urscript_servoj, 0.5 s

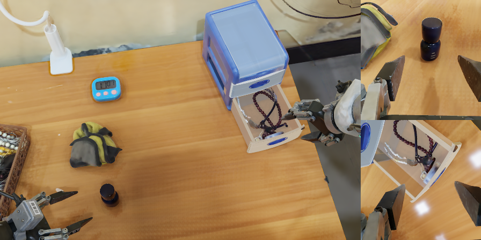R joints -45 33 12 111 151 -16 72, 478 -251 106, 37 30 -88, -61 -63 -48, 62. L joints 74 -36 -26 -93 -31 -1 60, 407 214 59, 34 -84 -42, -92 -38 0, 64. Camera 102 66 943, 46 -9 -88, -19 -98 0
servoj([-0.7922, 0.5808, 0.2124, 1.9338, 2.6336, -0.2852, 1.2603]) # right
rq_move(99) # right
servoj([1.2852, -0.6221, -0.4500, -1.6196, -0.5344, -0.0220, 1.0467]) # left
rq_move(94) # left

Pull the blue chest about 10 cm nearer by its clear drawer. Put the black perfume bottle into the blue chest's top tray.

servoj([-0.7536, 0.5825, 0.1710, 1.8895, 2.6792, -0.2727, 1.2600]) # right
rq_move(103) # right
servoj([1.2475, -0.6432, -0.4132, -1.5890, -0.5120, -0.0338, 1.0585]) # left
rq_move(97) # left
